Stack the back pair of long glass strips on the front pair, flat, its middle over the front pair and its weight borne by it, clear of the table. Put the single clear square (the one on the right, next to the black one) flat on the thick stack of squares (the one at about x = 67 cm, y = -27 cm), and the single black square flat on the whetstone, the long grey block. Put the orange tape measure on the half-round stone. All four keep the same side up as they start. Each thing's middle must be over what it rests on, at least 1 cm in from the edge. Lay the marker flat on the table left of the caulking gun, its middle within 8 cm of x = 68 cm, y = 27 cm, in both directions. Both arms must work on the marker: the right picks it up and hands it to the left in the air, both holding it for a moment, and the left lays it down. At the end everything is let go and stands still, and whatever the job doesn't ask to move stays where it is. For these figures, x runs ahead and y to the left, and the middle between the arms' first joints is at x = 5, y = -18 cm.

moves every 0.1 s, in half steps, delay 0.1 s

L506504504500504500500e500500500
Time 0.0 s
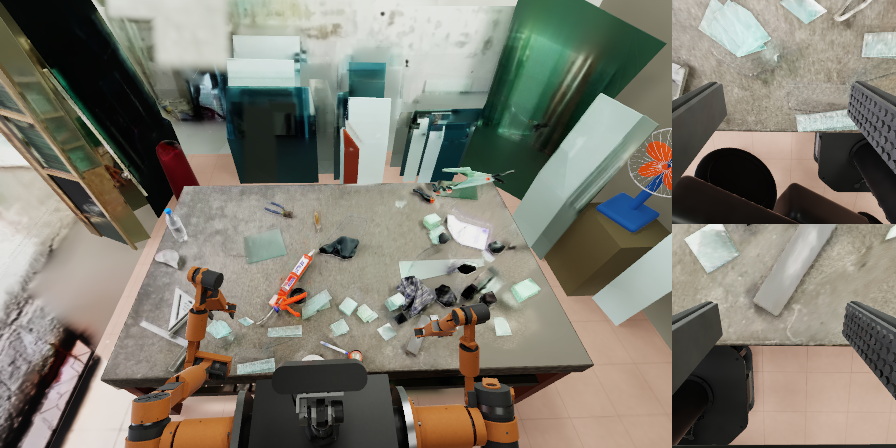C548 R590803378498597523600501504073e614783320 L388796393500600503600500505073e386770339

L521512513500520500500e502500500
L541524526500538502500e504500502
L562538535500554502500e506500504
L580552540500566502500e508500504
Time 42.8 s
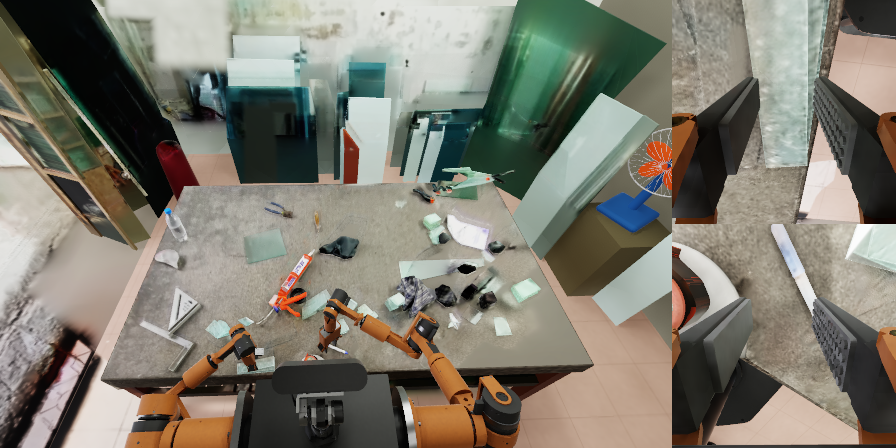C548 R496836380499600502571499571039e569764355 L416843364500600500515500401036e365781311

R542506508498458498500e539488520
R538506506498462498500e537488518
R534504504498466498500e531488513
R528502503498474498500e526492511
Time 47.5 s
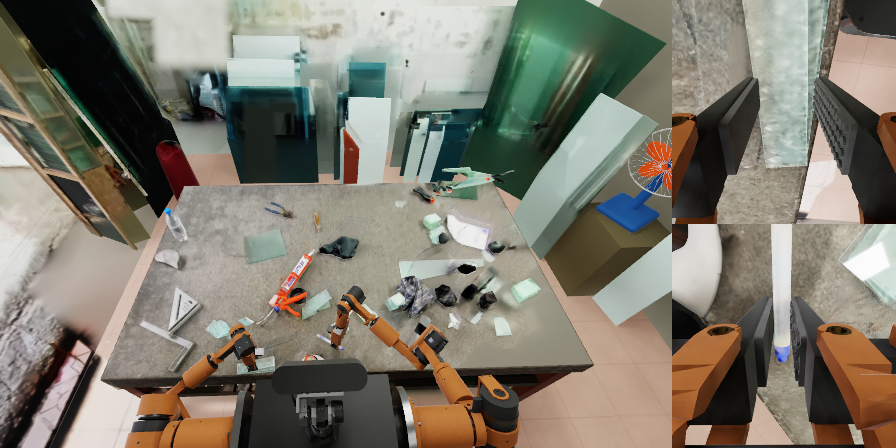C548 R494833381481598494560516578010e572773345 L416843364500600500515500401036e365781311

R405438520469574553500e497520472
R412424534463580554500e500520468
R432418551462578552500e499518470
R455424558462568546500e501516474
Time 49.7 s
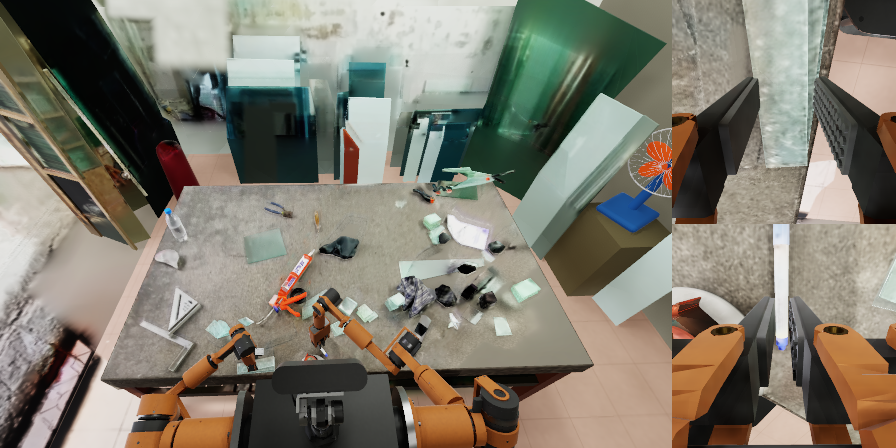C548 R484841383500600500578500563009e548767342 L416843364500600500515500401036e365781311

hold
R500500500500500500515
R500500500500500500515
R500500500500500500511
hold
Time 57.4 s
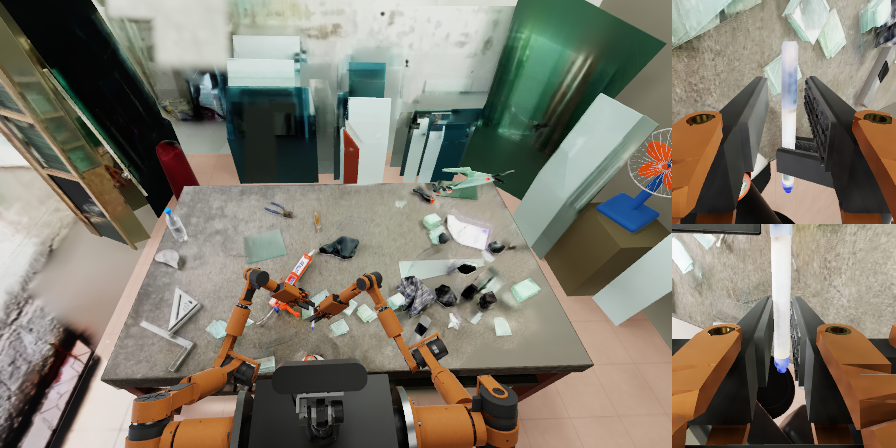C548 R475811398443582497582557504010e567772345 L473809412561579504579439504024e409771340

L502504500
L502502500e472500505
L504502500e466498506
L500504500
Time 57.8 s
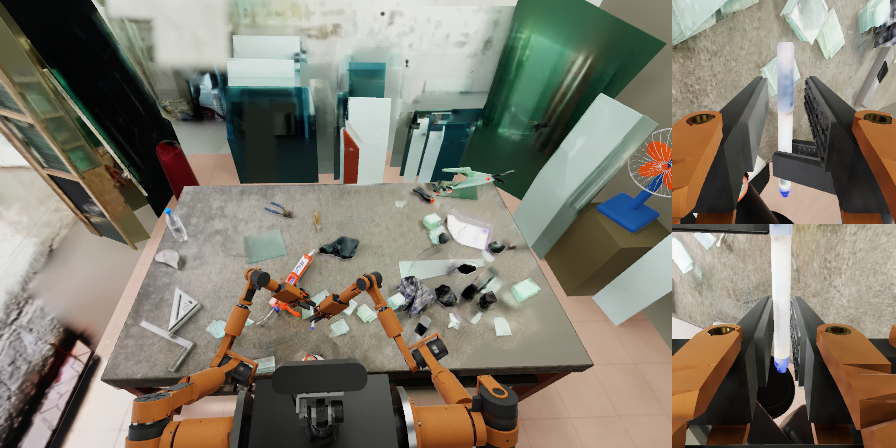C548 R475811398443582497582557504010e567772345 L474810412561579504579439504024e407771340

L502504500
L504504500
L502504500e482498503
L502504500e476498503
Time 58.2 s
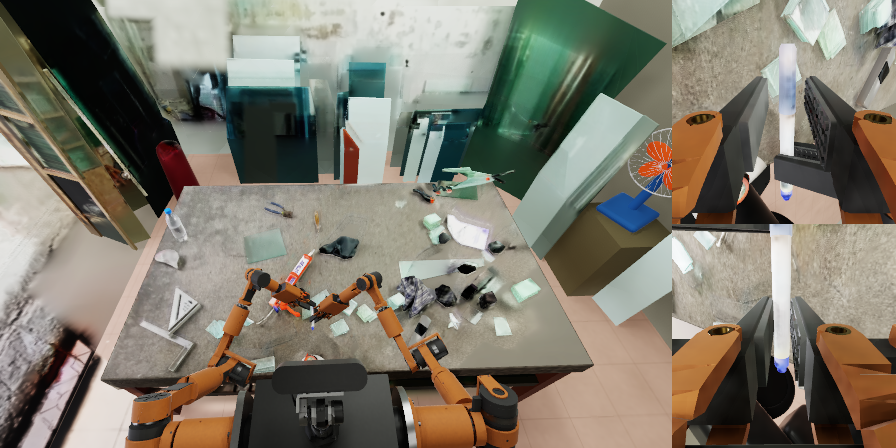C548 R475811398443582497582557504010e567772345 L475810412561579503579439504024e404771340

L500506500
L502504500
L504502502
L502502500
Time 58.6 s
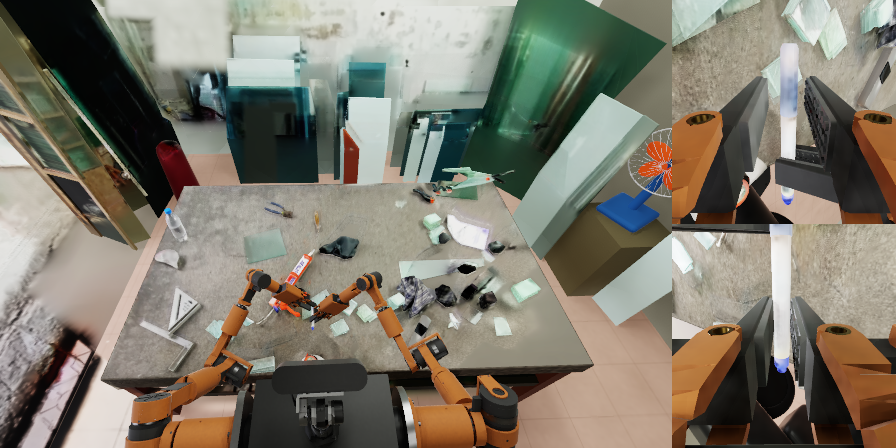C548 R475811398443582497582557504010e567772345 L475811413561579503579439504024e402771341

L500500500500500500485e486498501
L500500500500500500485e486498503
L500500500500500500492
hold
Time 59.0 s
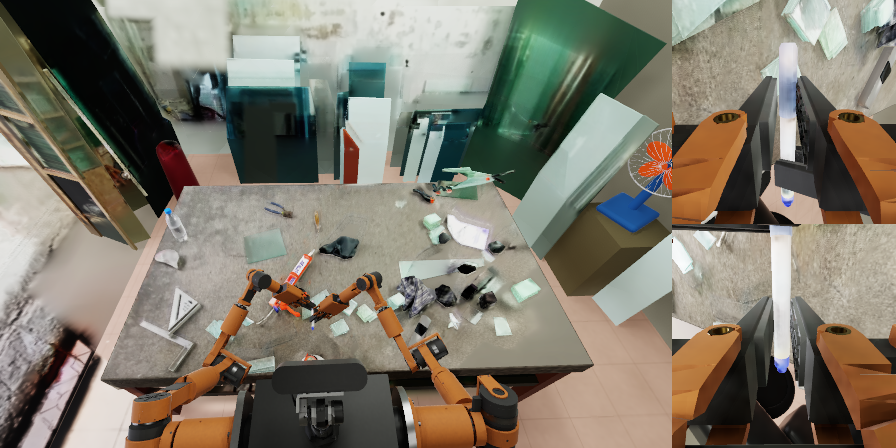C548 R475811398443582497582557504010e567772345 L476811412561579503579439504012e401771341

hold
hold
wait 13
R500500500500500500516
R500500500500500500516
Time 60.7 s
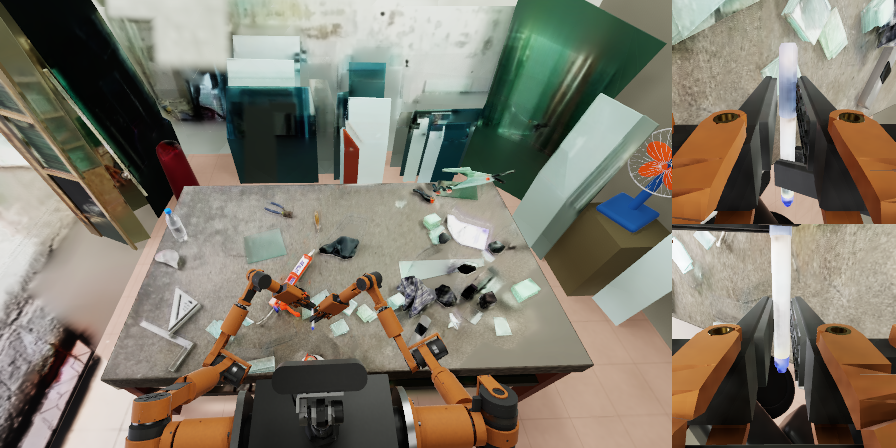C548 R475811398443582497582557504013e567772345 L476811412561579503579439505012e401771341

R500500500500500500512
hold
hold
hold
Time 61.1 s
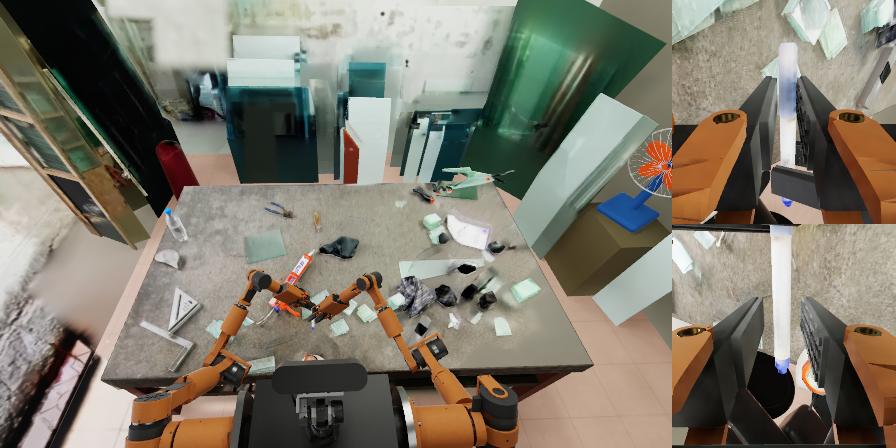C548 R475811398443582497582557504024e567772345 L476811412561579503579439505012e401771341

hold
R506490500500500500519
R514480501500500500519
R516478503500500500527
R516478503500500500517
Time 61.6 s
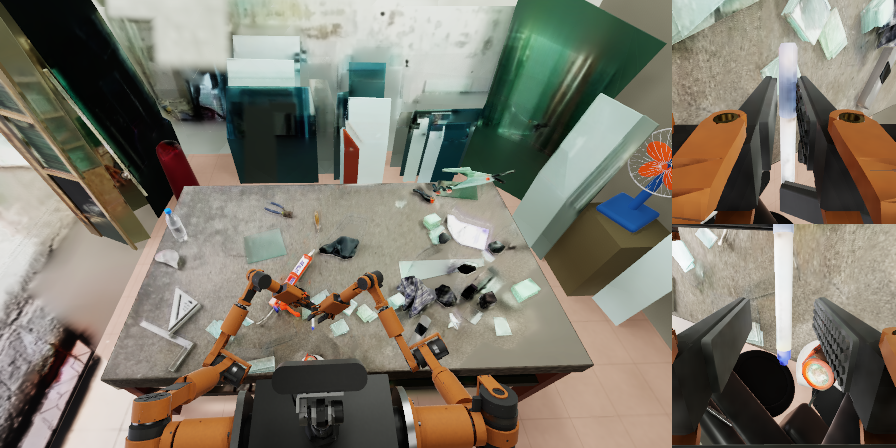C548 R477808398443582497582557504046e568772345 L476811412561579503579439505012e401771341

R516476503500500500511
R514478501
R512476501
R514476501
